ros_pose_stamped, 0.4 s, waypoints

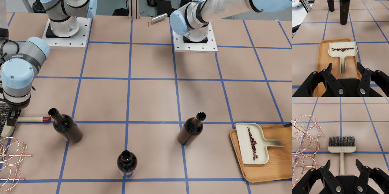R 548 -442 84, 1 -48 -88, -100 0 -1, 87. L 651 636 104, -1 -55 -84, -100 1 0, 87. Camera 872 47 801, -49 4 -87, 1 100 4
right_pose: {position: {x: 0.5475, y: -0.4416, z: 0.0843}, orientation: {x: 0.685, y: -0.685, z: 0.181, w: 0.171}}
right_gripper: {position: 0.0875}
left_pose: {position: {x: 0.6511, y: 0.6364, z: 0.1041}, orientation: {x: 0.674, y: -0.682, z: 0.200, w: 0.203}}
left_gripper: {position: 0.0868}

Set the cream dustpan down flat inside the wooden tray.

right_pose: {position: {x: 0.5481, y: -0.4415, z: 0.0916}, orientation: {x: 0.685, y: -0.685, z: 0.181, w: 0.171}}
right_gripper: {position: 0.0874}
left_pose: {position: {x: 0.6510, y: 0.6363, z: 0.1040}, orientation: {x: 0.674, y: -0.682, z: 0.200, w: 0.203}}
left_gripper: {position: 0.0876}
